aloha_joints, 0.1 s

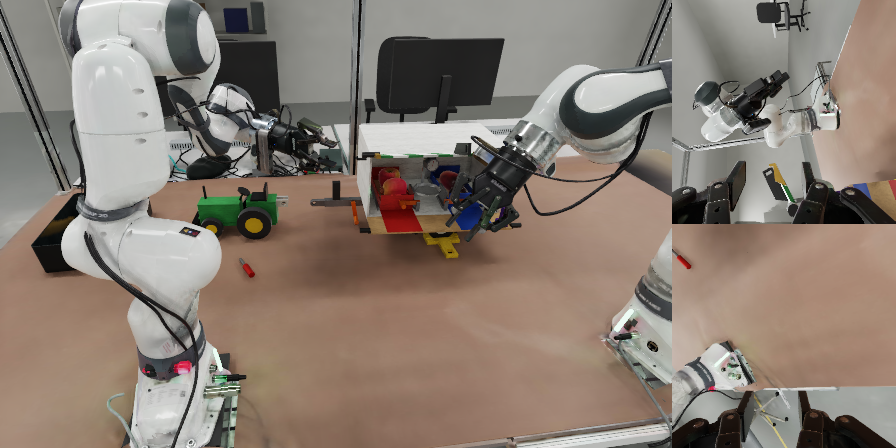R joints 33 -42 43 -153 73 136 49, 61 -42 309, -17 60 -78, -41 -76 -50, 40. L joints -20 9 8 -122 -70 77 -127, 355 177 356, -60 -80 -11, 15 3 -99, 50. Camera -546 287 723, 84 -11 -53, -13 -99 1
[-0.357, 0.155, 0.135, -2.135, -1.214, 1.337, -2.209, 0.59, 0.572, -0.728, 0.753, -2.677, 1.266, 2.374, 0.863, 0.47]

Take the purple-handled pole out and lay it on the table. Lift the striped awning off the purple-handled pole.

[-0.361, 0.355, 0.109, -1.888, -1.282, 1.310, -2.248, 0.65, 0.549, -0.738, 0.815, -2.723, 1.414, 2.499, 1.103, 0.48]
